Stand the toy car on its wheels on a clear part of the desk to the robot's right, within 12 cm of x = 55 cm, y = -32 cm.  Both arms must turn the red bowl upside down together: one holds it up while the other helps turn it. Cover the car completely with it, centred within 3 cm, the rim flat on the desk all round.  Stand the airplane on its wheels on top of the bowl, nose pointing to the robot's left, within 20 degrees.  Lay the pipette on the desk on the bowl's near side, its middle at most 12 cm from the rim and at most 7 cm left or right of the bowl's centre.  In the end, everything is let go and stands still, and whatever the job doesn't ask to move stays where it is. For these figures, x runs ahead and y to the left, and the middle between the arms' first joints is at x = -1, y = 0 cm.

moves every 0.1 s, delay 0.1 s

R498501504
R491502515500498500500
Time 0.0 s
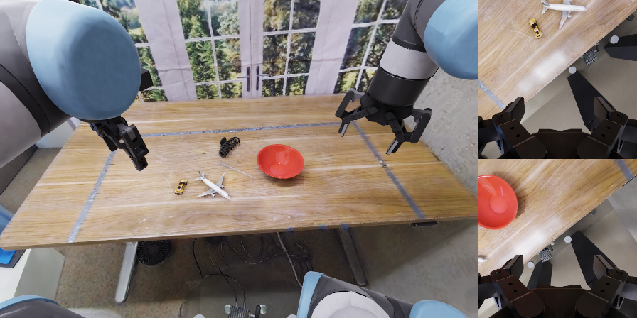C546 R567581343500600502581501442084 L445582334502600500580499441085

R480506531500496500500
R463512550500493500500
R442521569500490500500
R417533582499487500500
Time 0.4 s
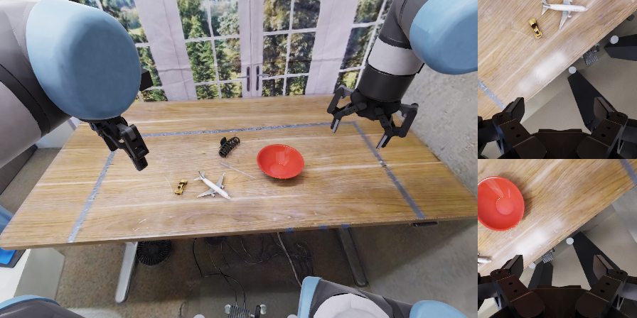C546 R561582352500600502584501445084 L445582334502600500580499441085

R428529567499489500500
R406541570499488500500
R382555567499487500500
R400547551499489500500
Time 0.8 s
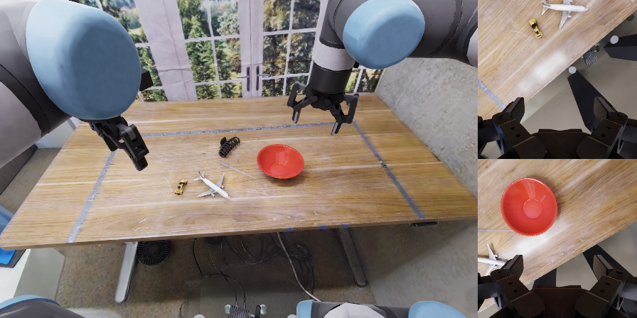C546 R541590370500600501589501454084 L445582334502600500580499441085

R374562547499488500500
R404549530500491500500
R378565524500489500500
R406551514500492500500
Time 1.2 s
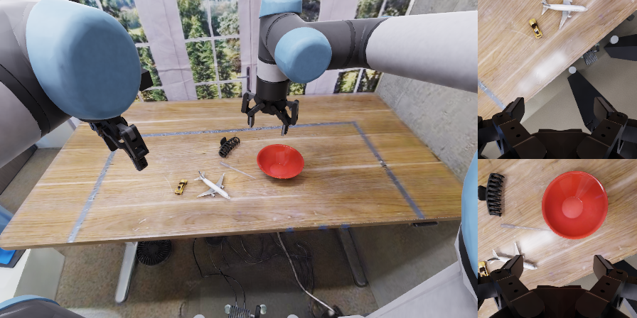C546 R515603380500600501593501462084 L445582334502600500580499441085

R381568506500490500500
R408554501499492500500
R387569491499491500500
R414554490499493500500
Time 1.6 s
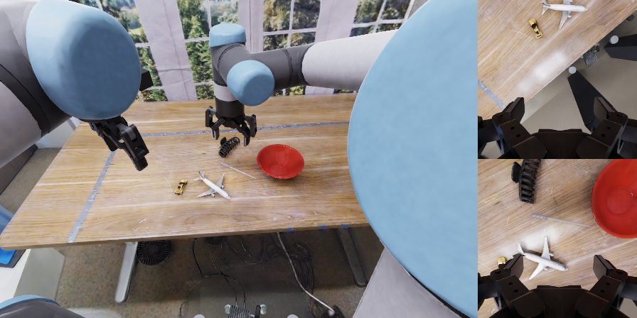C546 R490617382500600501595501469084 L445582334502600500580499441085

R399566480499492500500
R396571471499491500500
R417558474500493500500
R422556471500493500500
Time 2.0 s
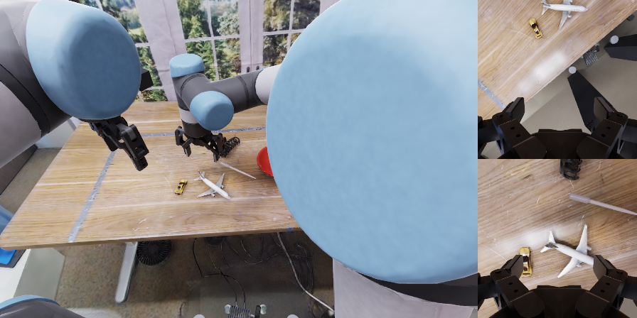C546 R466632378500600500597501476084 L445582334502600500580499441085

R441544474500495500500
R460532481500497499500
R475521487
R487512493
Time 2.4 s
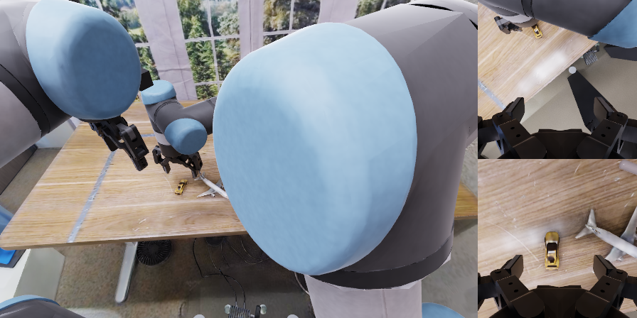C546 R453641372500600501598501480084 L445582334502600500580499441085

R494507496
R497504498
R499503499
R500502499
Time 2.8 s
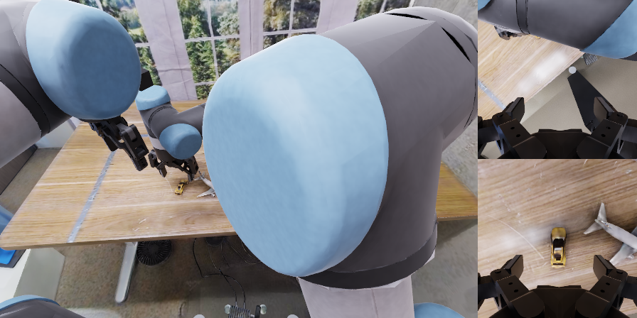C546 R451643371500600501598500480084 L445582334502600500580499441085

hold
hold
hold
hold
R501506500500500500463
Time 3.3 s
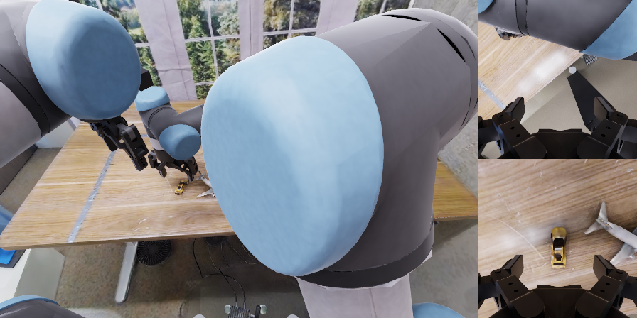C546 R451643371500600501598500480084 L445582334502600500580499441085

R501511501499501500463
R501517501499502500463
R501521501
R501521501500502500478
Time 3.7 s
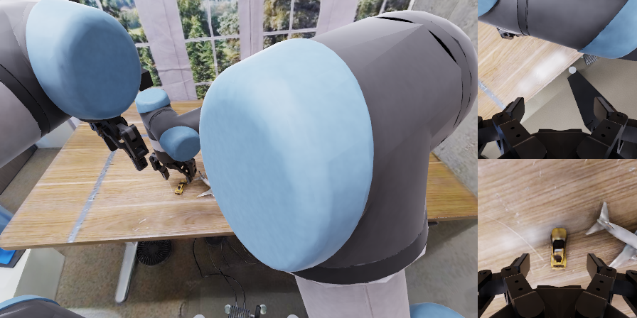C546 R451646371500600500598500479054 L445582334502600500580499441085

R501520500500502500493
R501516500
R501514500
R501510500
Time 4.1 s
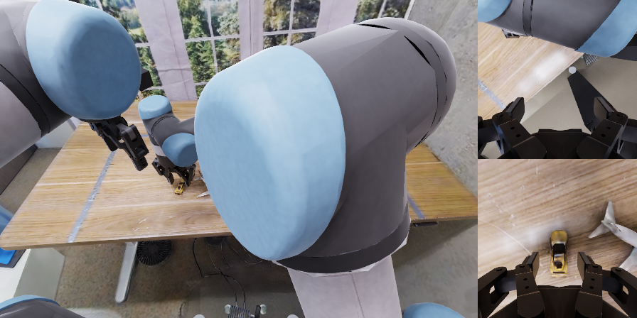C546 R451650371500600500597500478047 L445582334502600500580499441085

R501508500
R501506500
R501505500
R501504500500500500460
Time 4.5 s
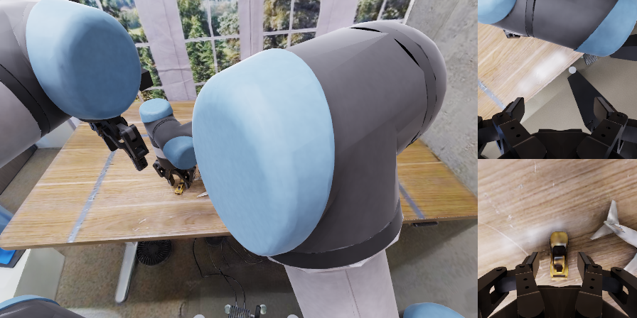C546 R451652371500600500597500477047 L445582334502600500580499441085

R501503500500500500460
R501503500500500500460
R501502500
R501501500500500500467
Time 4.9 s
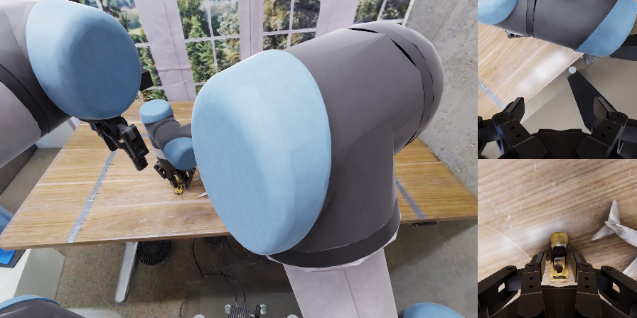C546 R451652372500600500597500477022 L445582334502600500580499441085

R501501500500500500477
R502498499499500500477
R502495499499500500477
R502490499
R501484499
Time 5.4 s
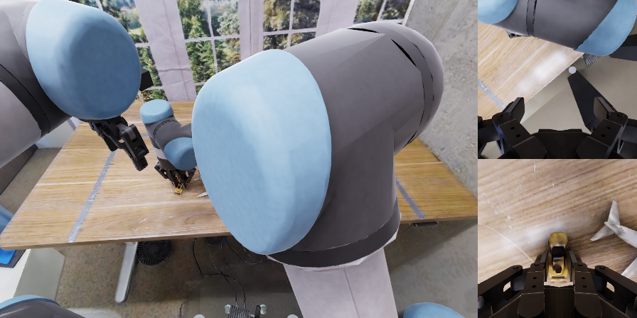C546 R451652371500600500597500477022 L445582334502600500580499441085

R500478500
R499474501
R499472501
R499470501
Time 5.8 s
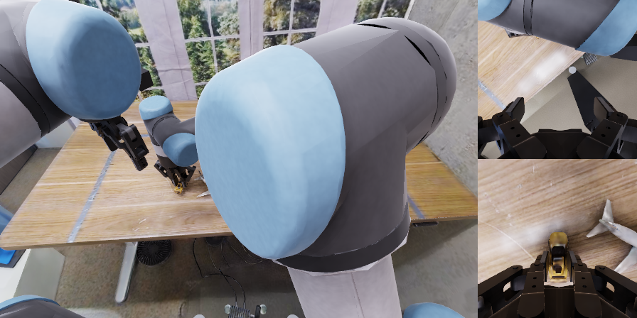C546 R452648371501600499597499477022 L445582334502600500580499441085

R499470501
R499469502
R499469502
R499469502
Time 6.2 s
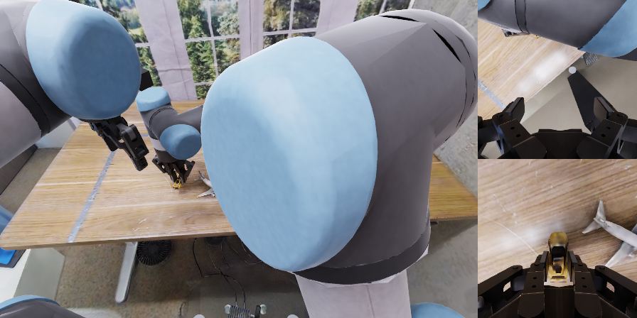C546 R452642371501600499597499477022 L445582334502600500580499441085

R499469501
R499469501
R499469501
R499469501
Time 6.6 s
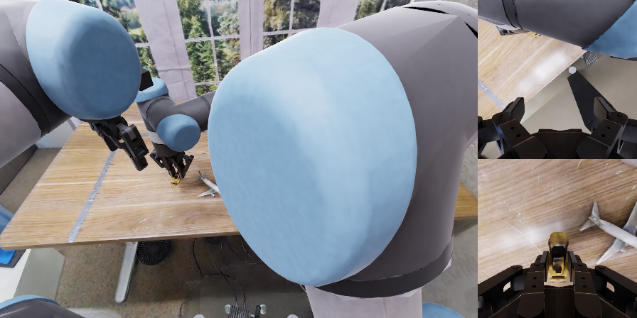C546 R452637371501600499597499477022 L445582334502600500580499441085

R499475501
R499481501
R498487501
R498490501
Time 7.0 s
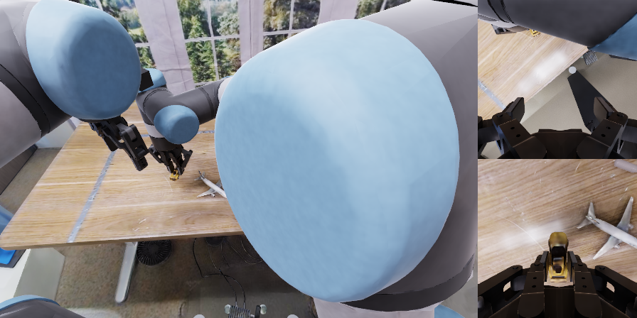C546 R452632371501600499597499477022 L445582334502600500580499441085

R499493501
R499496501
hold
hold
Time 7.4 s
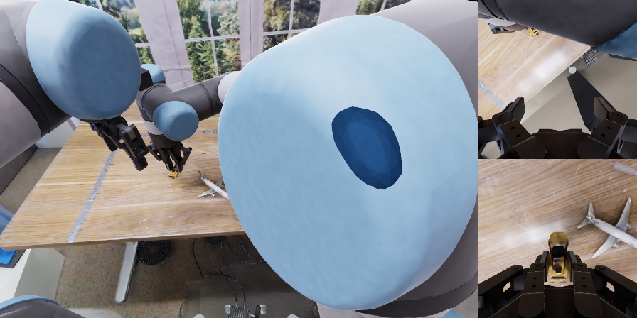C546 R451630371500600500597500477022 L445582334502600500580499441085

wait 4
R500502500
R501502499
R501502499
R501502499
R504502503
R515501511500499500490
R532500524500497500490
R554499538500496500490
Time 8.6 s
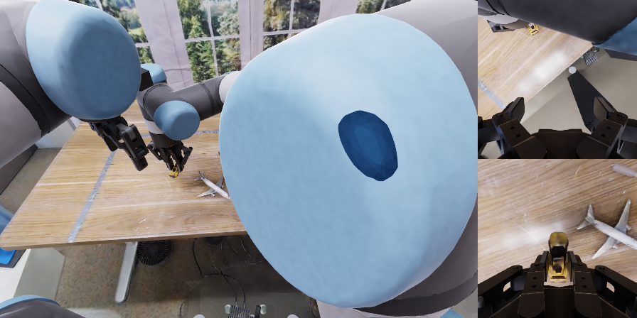C546 R453631373500600500598500478022 L445582334502600500580499441085

R577497551500494500490
R600495561501493500490
R621494566501492500490
R599494552501493500490
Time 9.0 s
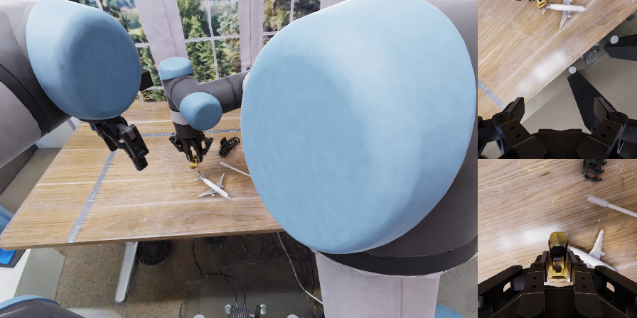C546 R472631386500600499598500483022 L445582334502600500580499441085

R612494550501492500490
R625494547500492500490
R601495536500493500490
R618494533500492500490
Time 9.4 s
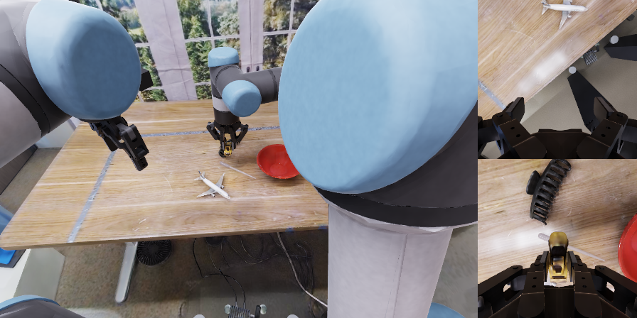C546 R500630398500600499599500489022 L445582334502600500580499441085

R629495528501492500490
R605495520501493500490
R617495515501492500490
R624495509501492500490
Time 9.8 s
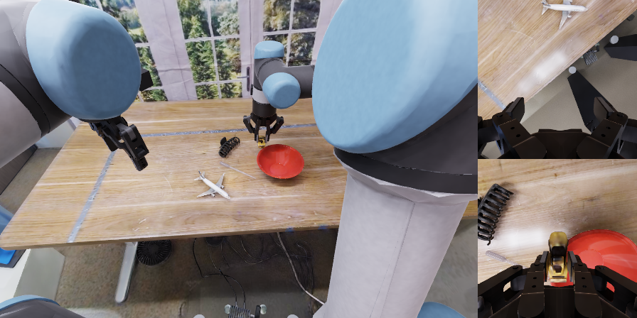C546 R527630405500600499600500495022 L445582334502600500580499441085

R633496502501491500490
R606496499501493500490
R603496494500493500490
R596496489500494500490
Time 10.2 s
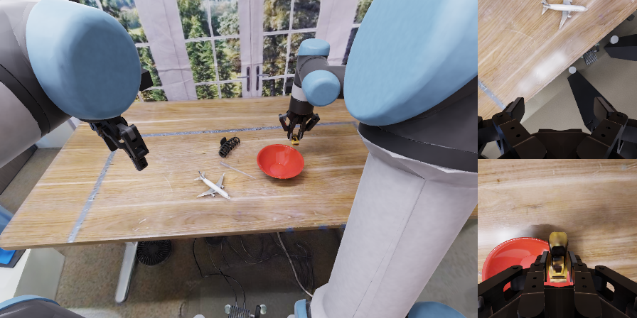C546 R555629406500600500600500502022 L445582334502600500580499441085

R590497487500494500490
R579497486501495500490
R561497487501496500490
R540497491501497500490
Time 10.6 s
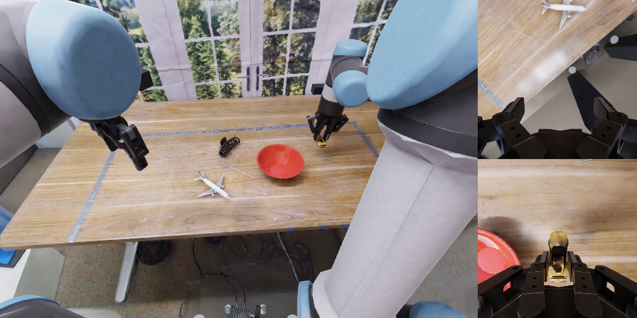C546 R576629403500600499600500506022 L445582334502600500580499441085

R523497494
R512497497
R505497499
R502497500
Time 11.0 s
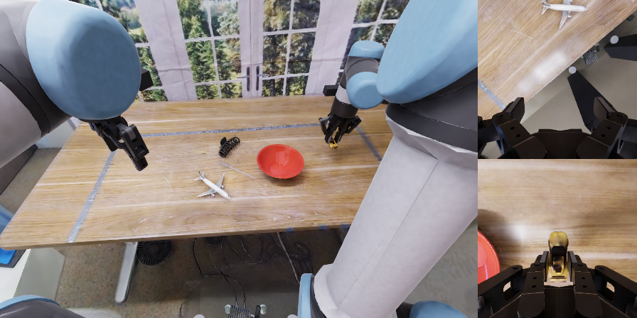C546 R582629402500600500600500508022 L445582334502600500580499441085

R500497500
R500497500
R500498500
hold
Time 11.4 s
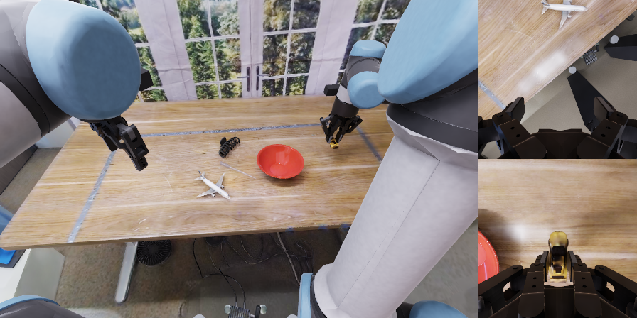C546 R582629402500600500600500508022 L445582334502600500580499441085

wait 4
R500506500
R499512500
R499517500
R499522500
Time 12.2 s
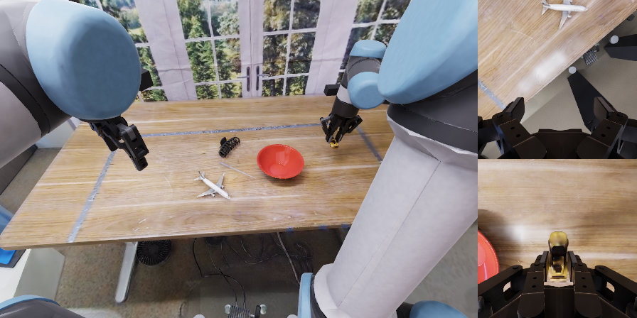C546 R582630402500600501600500508022 L445582334502600500580499441085

R499524500
R499526500
R499526500
R499527500
